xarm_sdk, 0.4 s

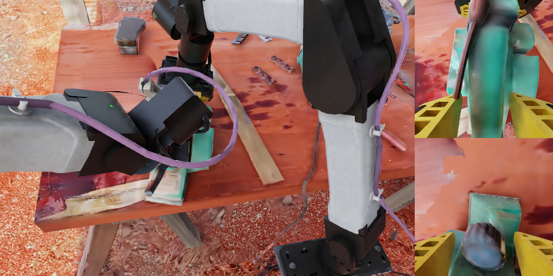R 391 -82 65, 16 9 -98, -18 -98 -12, 67. L 234 -25 108, 60 -22 -77, -27 -96 7, 51. Camera -81 2 556, 56 -19 -80, -19 -98 10
right.set_servo_cartesian([390.8, -81.5, 65.0, -172.8, -8.2, -11.4])
right.set_gripper_position(611)
left.set_servo_cartesian([234.2, -24.7, 107.7, 174.9, -39.7, -12.6])
left.set_gripper_position(466)

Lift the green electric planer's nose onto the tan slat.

right.set_servo_cartesian([390.8, -81.5, 65.0, -172.9, -8.1, -11.4])
right.set_gripper_position(564)
left.set_servo_cartesian([233.8, -24.3, 107.0, 175.0, -39.5, -12.6])
left.set_gripper_position(441)
